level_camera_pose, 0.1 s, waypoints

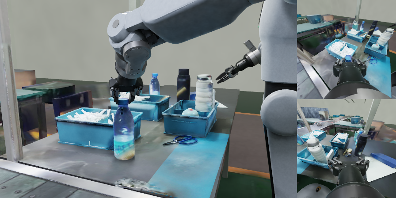R 343 181 1350, -80 58 15, 17 -3 99, 102. L -78 171 808, -16 65 74, 98 -1 22, 36. Camera 352, 0 20 98, 100 0 0
R586545587420558515517497599102 L480543452484565574598499522036

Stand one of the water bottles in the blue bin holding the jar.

L483521451484564575598500520000
